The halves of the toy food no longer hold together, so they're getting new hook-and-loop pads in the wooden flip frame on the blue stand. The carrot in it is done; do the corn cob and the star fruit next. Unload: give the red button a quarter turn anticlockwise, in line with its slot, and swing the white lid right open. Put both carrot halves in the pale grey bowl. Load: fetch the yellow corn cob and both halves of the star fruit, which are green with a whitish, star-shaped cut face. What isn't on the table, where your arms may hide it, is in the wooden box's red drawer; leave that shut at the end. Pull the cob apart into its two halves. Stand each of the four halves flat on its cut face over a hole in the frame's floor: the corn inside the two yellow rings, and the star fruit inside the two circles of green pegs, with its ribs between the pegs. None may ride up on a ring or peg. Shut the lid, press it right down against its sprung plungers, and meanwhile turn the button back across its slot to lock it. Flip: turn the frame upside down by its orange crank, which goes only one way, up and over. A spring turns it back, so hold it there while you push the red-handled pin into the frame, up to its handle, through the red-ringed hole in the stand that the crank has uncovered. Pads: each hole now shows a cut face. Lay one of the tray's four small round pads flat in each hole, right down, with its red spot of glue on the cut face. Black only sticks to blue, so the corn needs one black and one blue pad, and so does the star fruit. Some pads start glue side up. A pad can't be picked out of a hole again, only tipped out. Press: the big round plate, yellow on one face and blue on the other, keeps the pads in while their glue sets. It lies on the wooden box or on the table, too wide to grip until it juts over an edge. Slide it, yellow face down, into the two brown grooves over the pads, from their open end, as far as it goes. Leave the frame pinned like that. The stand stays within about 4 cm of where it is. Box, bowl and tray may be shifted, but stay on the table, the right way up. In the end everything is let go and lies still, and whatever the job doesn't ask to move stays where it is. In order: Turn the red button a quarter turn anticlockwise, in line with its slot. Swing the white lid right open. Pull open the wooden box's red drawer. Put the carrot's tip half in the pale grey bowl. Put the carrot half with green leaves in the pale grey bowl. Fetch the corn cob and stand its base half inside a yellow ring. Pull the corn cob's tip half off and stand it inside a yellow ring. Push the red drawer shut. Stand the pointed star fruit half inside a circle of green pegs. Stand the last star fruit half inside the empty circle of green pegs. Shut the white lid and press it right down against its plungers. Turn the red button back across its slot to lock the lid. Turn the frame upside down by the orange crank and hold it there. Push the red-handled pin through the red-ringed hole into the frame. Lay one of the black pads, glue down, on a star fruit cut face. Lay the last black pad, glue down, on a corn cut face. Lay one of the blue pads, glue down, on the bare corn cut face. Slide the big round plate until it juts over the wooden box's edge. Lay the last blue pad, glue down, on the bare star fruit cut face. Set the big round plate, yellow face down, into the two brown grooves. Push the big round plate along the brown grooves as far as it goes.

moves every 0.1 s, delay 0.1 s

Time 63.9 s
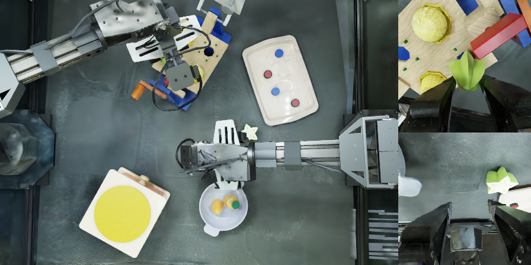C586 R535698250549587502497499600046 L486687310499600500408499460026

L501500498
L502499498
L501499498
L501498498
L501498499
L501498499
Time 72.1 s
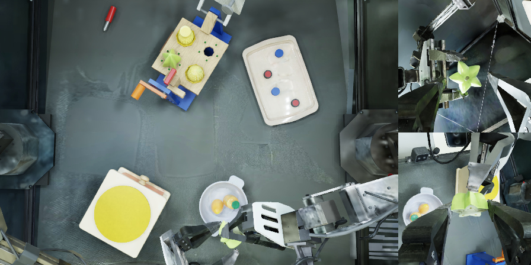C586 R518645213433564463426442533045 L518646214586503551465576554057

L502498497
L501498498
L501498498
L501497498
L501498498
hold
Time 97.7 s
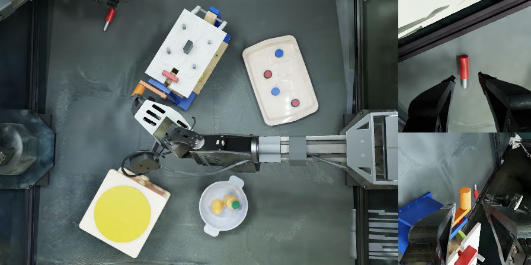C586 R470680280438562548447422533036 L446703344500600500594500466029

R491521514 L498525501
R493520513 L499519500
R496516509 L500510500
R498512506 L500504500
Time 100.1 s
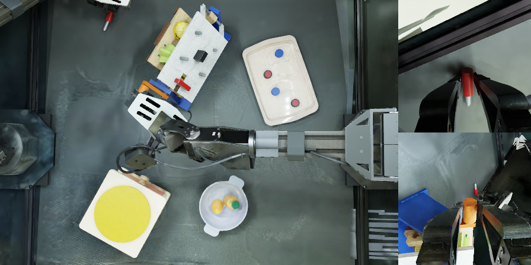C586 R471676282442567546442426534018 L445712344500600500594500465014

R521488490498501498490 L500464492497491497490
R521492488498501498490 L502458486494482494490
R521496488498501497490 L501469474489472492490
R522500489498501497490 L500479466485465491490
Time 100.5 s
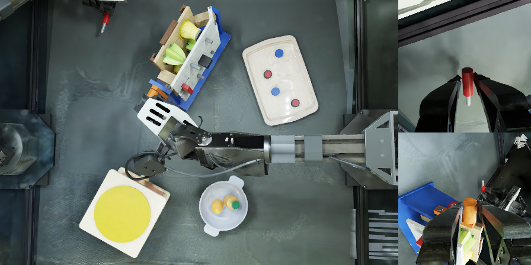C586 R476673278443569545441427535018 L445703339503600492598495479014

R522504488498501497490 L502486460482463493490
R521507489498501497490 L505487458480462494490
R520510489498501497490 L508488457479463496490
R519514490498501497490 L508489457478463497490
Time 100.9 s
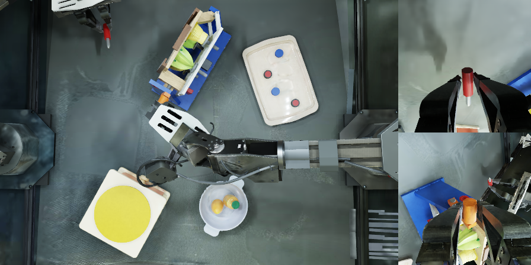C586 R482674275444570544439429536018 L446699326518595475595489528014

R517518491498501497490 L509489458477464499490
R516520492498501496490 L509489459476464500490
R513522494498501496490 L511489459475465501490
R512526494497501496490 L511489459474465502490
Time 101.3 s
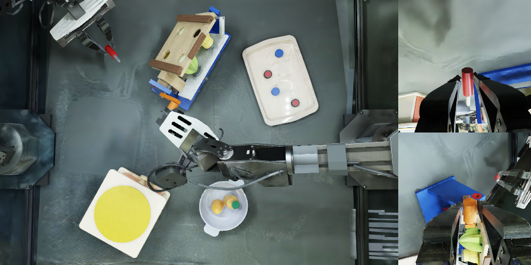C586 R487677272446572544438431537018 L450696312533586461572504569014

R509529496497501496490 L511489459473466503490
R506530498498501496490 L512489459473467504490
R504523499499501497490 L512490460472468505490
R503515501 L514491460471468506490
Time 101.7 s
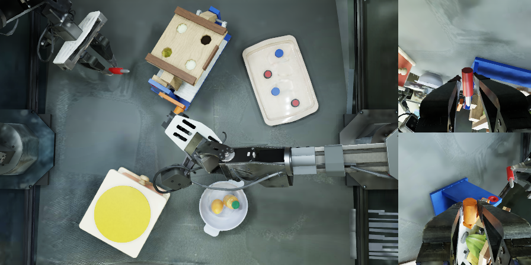C586 R489684270448574542436433539018 L453693298548573452536533587014

R502508501 L515491460469469507490
R501505501 L516491460469470507490
R502505501 L518492462468471507490
R502504502 L520492464467472508490
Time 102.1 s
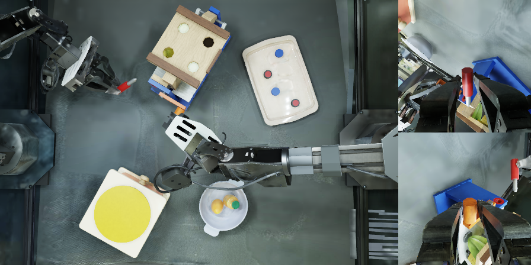C586 R489686270449575542436434539018 L458690286562560450498566575014

R501502501 L521492468467473508490
R501502501 L521492471468475508490
R501502501 L519494477473479506490
L517496483477483505490
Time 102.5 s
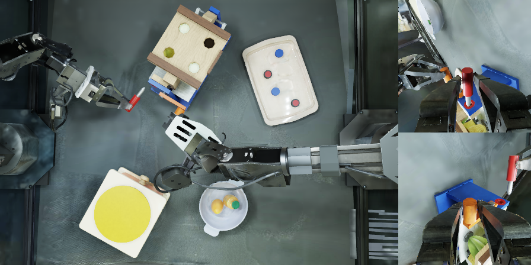C586 R489687270449575542436434539018 L465687277573547451471587541014

L513498495486489503490
L511499504492495502490
L506501504495498501490
L505500502497499500490
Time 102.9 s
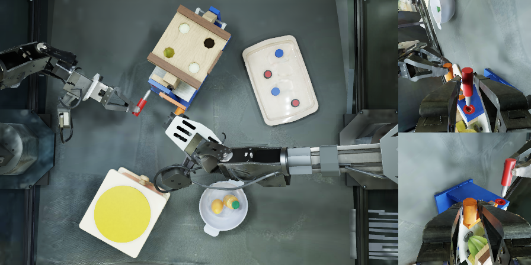C586 R489687270449575542436434539018 L469686275577543454464590524014

L503500500
L503500500
L502499499
L503499500
L502499500
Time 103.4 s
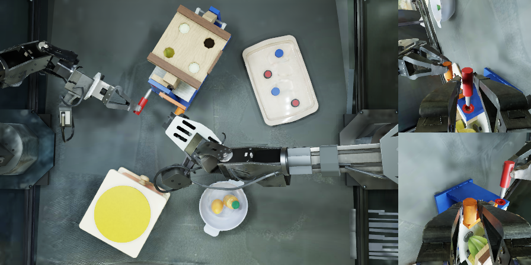C586 R489687270449575542436434539018 L470686276578543454464590523014

hold
hold
hold
hold
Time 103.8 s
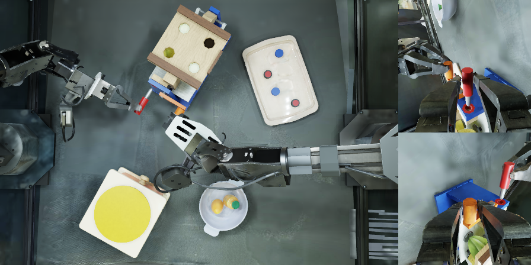C586 R489687270449575542436434539018 L470686276578542453464591522014

L502500501
L504501503
L505501505
L505501507
L505500508
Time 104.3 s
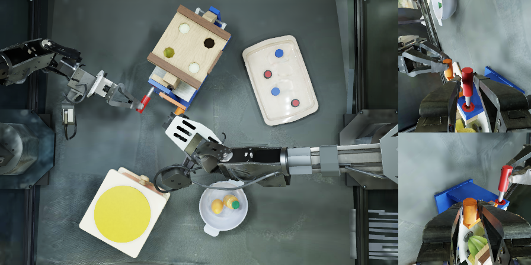C586 R489687270449575542436434539018 L471687277578542453464591521014

L505500508
L505500510
L506500512
L506500513
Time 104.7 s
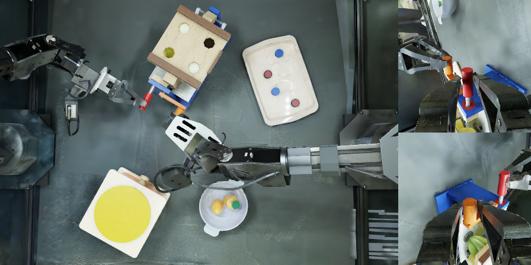C586 R489687270449575542436434539018 L473687279577542452464591521014

L505499511
L505500512
L507499514
L506499514501497500490
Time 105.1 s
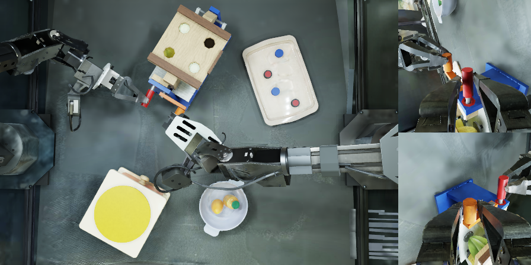C586 R490687270449575542436434539018 L474687280576542450464591522014

L505499513502496500490
L505499513502496499490
L505499513502496499490
L505499513502496499490
L505499513502496499490
L505499513502496499490
L505499513502495499490
L505498513502495499490
L504499513502495499490
L504499513502495499490
L504499513502495499490
L504499513502495500490
L502499509500499500490
L499498506499502501490
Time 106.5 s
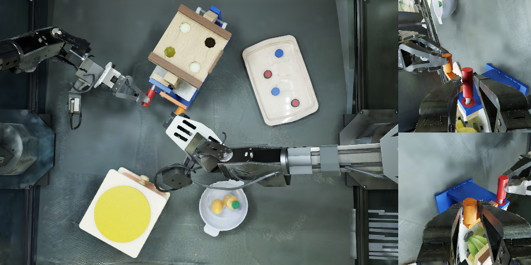C586 R490687271450575542435435539018 L474687280575542449464591522014

L496498502498505502490
L494498499497507502490
L495498499498505501490
L497499500
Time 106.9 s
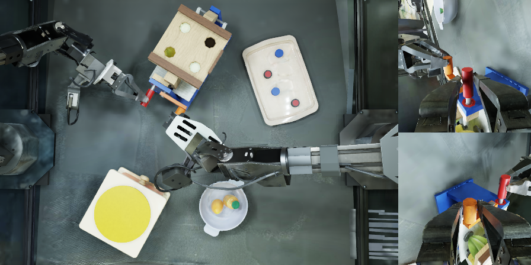C586 R490687271450575542435435539018 L473686280571542443463591521014

L498500501
L498499502
L499499502
L499499502
L499499502
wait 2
L501499503
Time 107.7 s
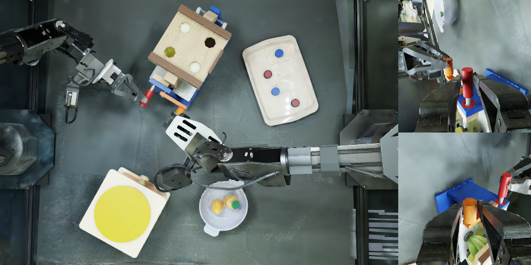C586 R490687271450575542435435539018 L473686280570542442463591521014

L502500505
L503500507
L504500508
L504500508
L504500508
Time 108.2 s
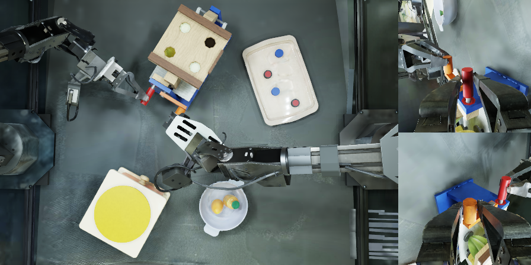C586 R490687271450575542435435539018 L474686281569542442463591522014

L504500508
L504500508
L503500506
L502500504
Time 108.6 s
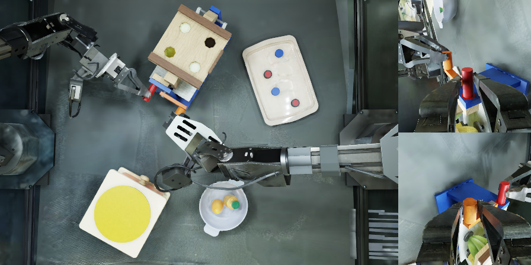C586 R490687271450575542435435539018 L475686283569542441463591522014

L502500504
L502500504
L501500504
L501500504
L502500503
L501500503
L501500503
L501500503
L501500503
L501500503
L501500503
L501500503
L501499503
L501500503
L501499503
L501499503
R500500500499500500515 L501500503
R500500500499500500515 L501500503
R499500499500500500512 L501499503
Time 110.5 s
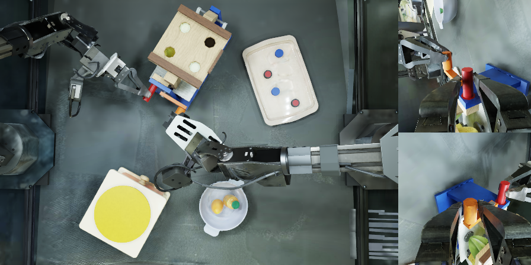C586 R490687272450575543436435540025 L475686283569542441463591521014

R498499493 L501499503
R498499490 L501499503
R498499491 L501499503
R498499494 L501499503
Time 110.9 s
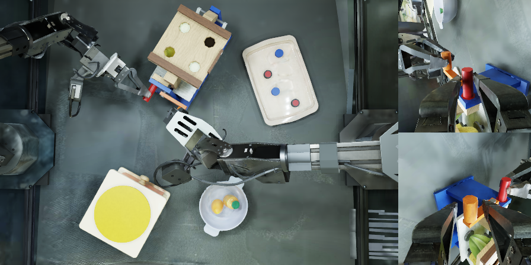C586 R490687272450576543436435541032 L475686283569542441463591521014

R499499497 L501499503501499500514
R499498499 L501499503501499500513
R499498500 L501499502501499500510
R499498500 L499500495
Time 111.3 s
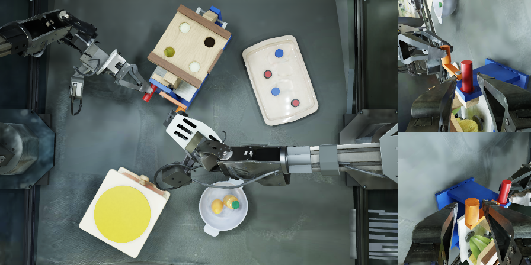C586 R490687271450576542435435540032 L476686286571542444463591521025

R499498500 L499501493
R499498500 L499501493
R505489495 L490495501
R511480489 L481489510
R526478495494507500506 L482476508510505496510
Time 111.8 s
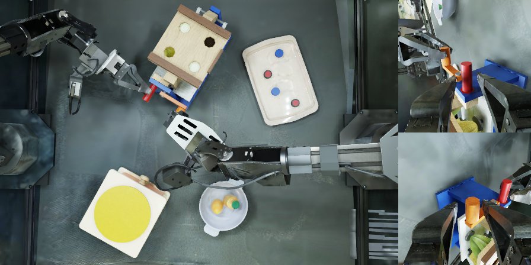C586 R491686271451576543435435540032 L474686286570542442463590522026

R539482503489514500506 L487466504521508492510
R551494520483525500500 L497459491532513489505
R558504532479533500500 L504456483538516487500
R561513537477537500500 L509455478540517485500
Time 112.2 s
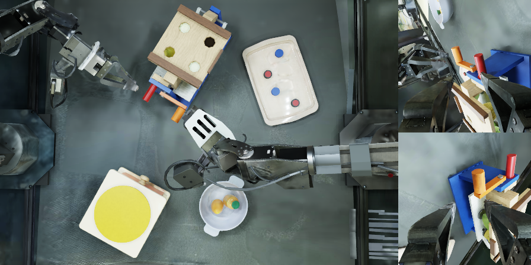C586 R503681271458582540444442560037 L470674286568551447475584548035

R560517537477538501500 L509455478539517483500
R559520534477537503500 L509456480539516482500
R558522532478538504500 L509456481539515482500
R557522531479538505500 L510456481538514481500
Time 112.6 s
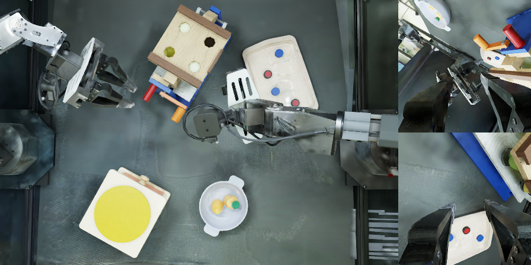C586 R523687284473591532480463591037 L472658277570559460503554584035

R555524530480538505500 L510457481536513481500
R552526528481537506500 L509463485529510483500
R549527526482537507500 L508469489524508486500
R540524521485531506500 L506483495515505492500
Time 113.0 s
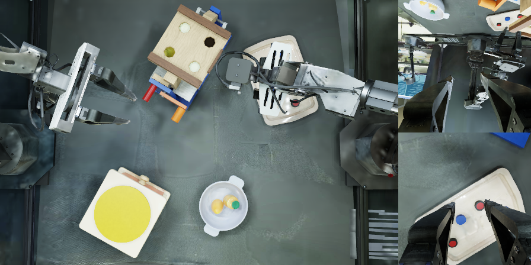C586 R542695295478595520524485596037 L475644269578556472525514596035

R533520517488526505500 L505492500508502496500
R520513508493516503500 L504497503503500498500
R510507502496507501500 L503498504
R505505498498503500500 L503499503
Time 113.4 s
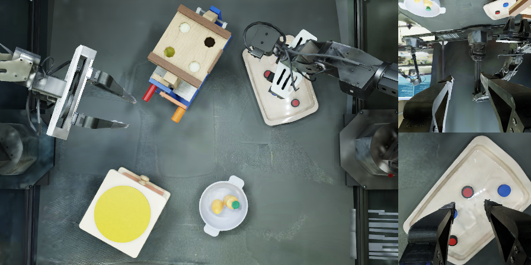C586 R551700302478596515549498587037 L475641268580554474528505596035

R504504498 L503500503
R504504498 L503499503
R504504498 L502500502
R503503498
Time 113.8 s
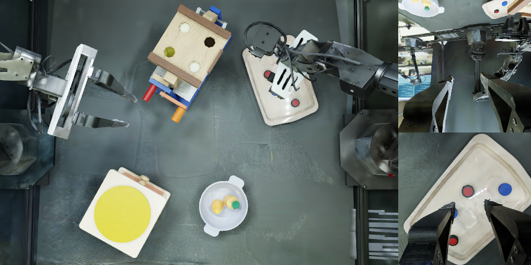C586 R551700301478596514550499587037 L476640269580554475528504596035

R502502499
hold
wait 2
R499510502
R497519503
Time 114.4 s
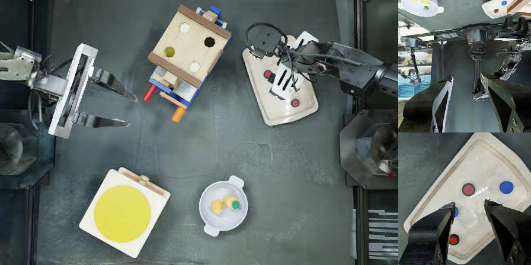C586 R552701301478596514551499586037 L476640269580554475528504596035

R497525503
R496525504
R497522502
R498518501
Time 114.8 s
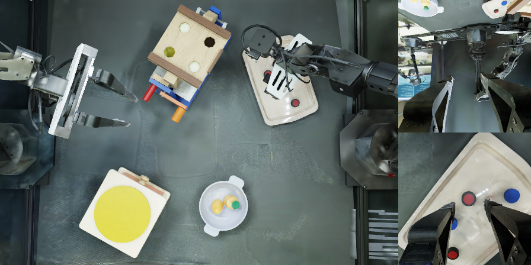C586 R550708302477596515552499586037 L476640269580554475528504596035

R499512500
R500507499
R501504499
R501503498
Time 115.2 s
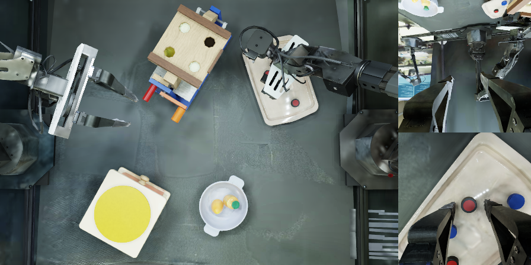C586 R549711303477596515552499585037 L476640269580554475528504596035

R501503499
R501503499
R501502499
hold
R501501499500499499463
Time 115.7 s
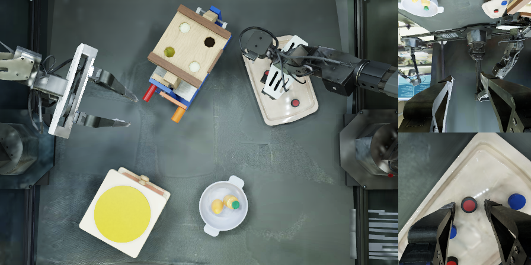C586 R550711303478596514552499586037 L476640269580554475528504596035

R501501499500499500463
R500501499500499500478
R501501499500500500481
R500500500500500500481
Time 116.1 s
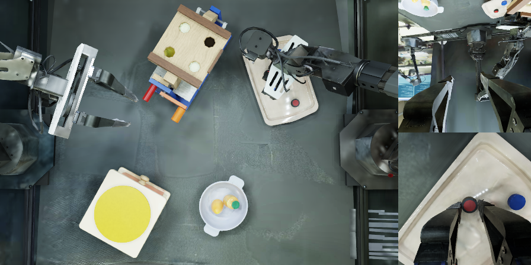C586 R550712303478596514551499586021 L476640269580554475528504596035

R500500499500500500481
R500487499
R500473499
R492460497505493504490
R480452496511486509490
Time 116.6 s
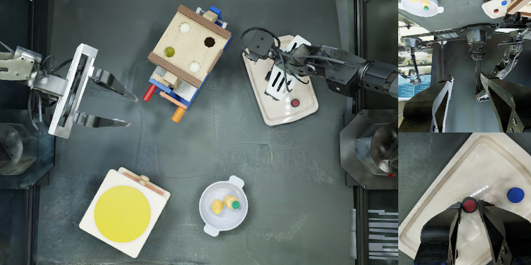C586 R551708301479597513550499587021 L476640269580554475528504596035

R468454490518476514490
R460457485523469517490
R457460482526467518490
R455461480526467518490
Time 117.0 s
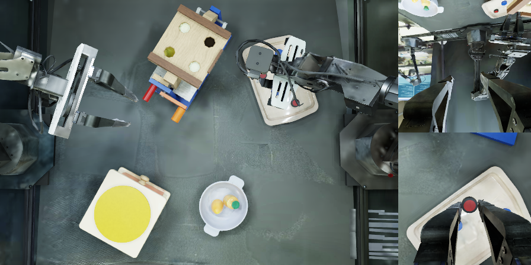C586 R541694297459588523523485596021 L476640269580554475528504596035

R454460479527468518490
R454458477528468519490
R447452473533467521490
R441446470536466524490
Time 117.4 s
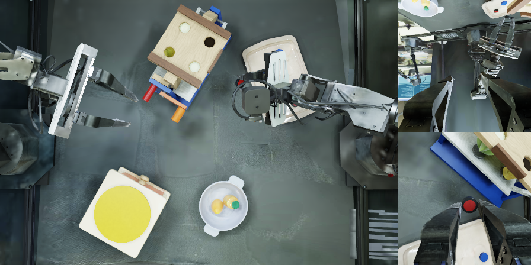C586 R525681290432568527489454588021 L476640269580554475528504596035

R446450471533471522490
R455459475528477518490
R454458475527481519490
R448451473530480522490
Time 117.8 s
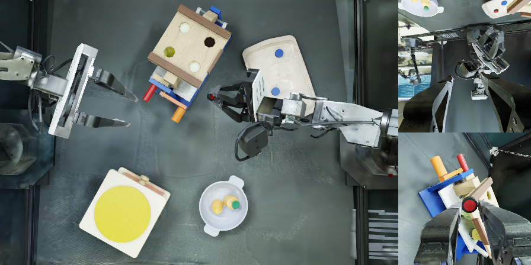C586 R508667280411540520477420555021 L476640269580554475528504596035

R446448471531482525490
R447449471531484526490
R454454475526487524490
R463460479521490521490
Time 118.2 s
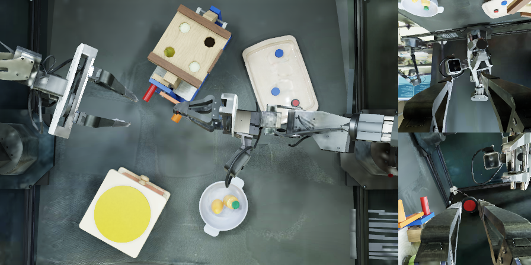C586 R491653270401509509492402516021 L476640269580554475528504596035

R477473488512495513490
R489482493504498507490
R495488497501499504490
R496488498500499503490
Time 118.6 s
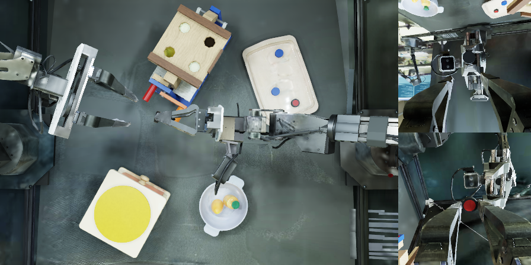C586 R484648266400496503504400502021 L476640269580554475528504596035

R497488498500499503490
R497489499
R498492500
R499494500
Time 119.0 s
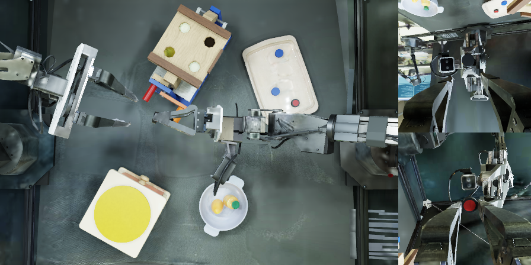C586 R484646266400495502505400501021 L476640269580554475528504596035

R500496500
R500496500
R500497500
hold
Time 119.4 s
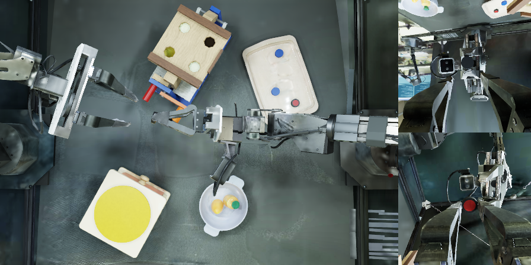C586 R483645266400494502506400502021 L476640269580554475528504596035

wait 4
L507505499
L515510497
L519514494
L518515492
L514512493
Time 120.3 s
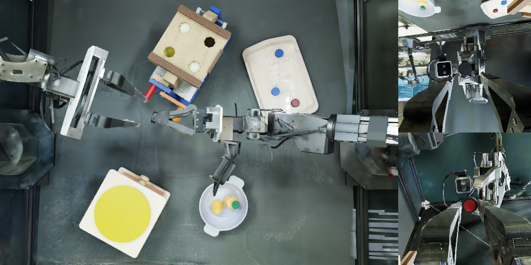C586 R483645266400494502506400502021 L480643268581554476527503596035

L511511495
L506508496
L503506497
L500504497
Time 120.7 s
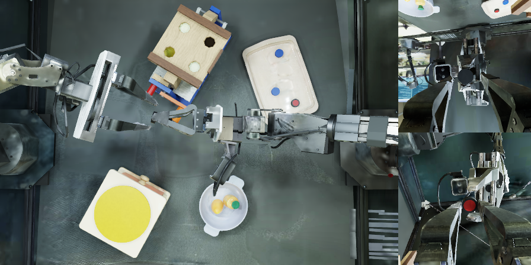C586 R483645266400494502506400502021 L484645268581553476527503596035

L500503497
L500503496
L500503497
L499503498
L499503499
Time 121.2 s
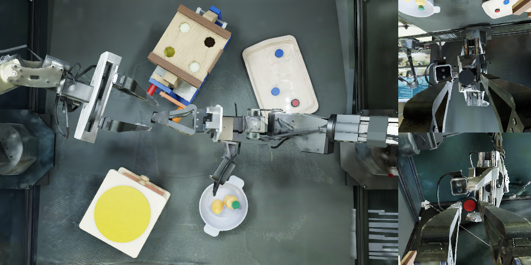C586 R483645266400494502506400502021 L484646267581553475527503596035

L499502499500501500464
L500501499500501500464
L500500500500500500479
L500500499500500500480
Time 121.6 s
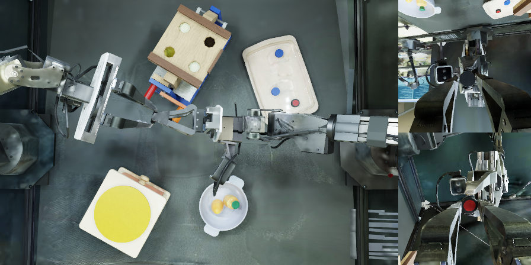C586 R483645266400494502506400502021 L484646267581553475528503596021

L500501500500500500480
L500501501500500500480
R500501500500500500514
R500501500500500500514
R501500501500500500511
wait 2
